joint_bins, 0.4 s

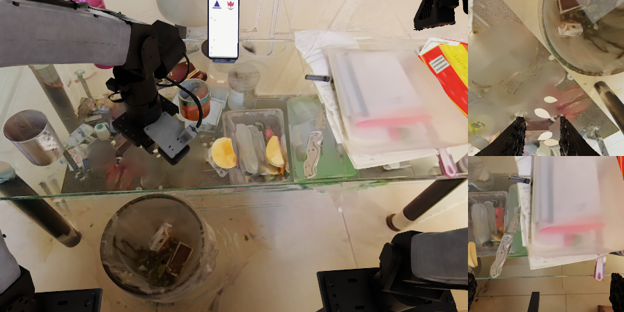R joints -14 77 99 -84 -5 -12, 275 -331 307, 48 -3 -88, -3 -100 1, 94. L joints -31 110 74 -54 0 101, 297 103 22, 0 0 -100, -73 68 0, 26. Camera -82 0 558, 54 -8 -84, -8 -100 5

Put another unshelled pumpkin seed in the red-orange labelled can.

128 128 128 128 128 128 255 128 130 125 133 128 127 73
